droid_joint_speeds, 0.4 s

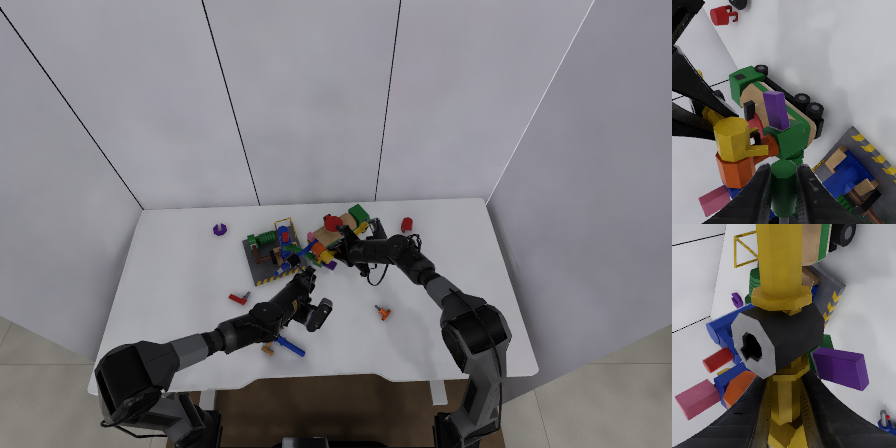R joints 25 107 -75 60 33 23, 402 -15 191, 36 69 -63, -52 -41 -75, 16. L joints -52 85 -48 74 24 17, 311 50 200, 73 -32 -61, -43 47 -77, 14. Camera -105 -28 1071, 56 1 -83, 2 -100 -1

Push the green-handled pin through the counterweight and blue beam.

[0.00, 0.00, 0.00, 0.00, 0.00, 0.00, 1.00, 0.04, 0.00, 0.01, 0.08, -0.03, -0.04, 0.89]
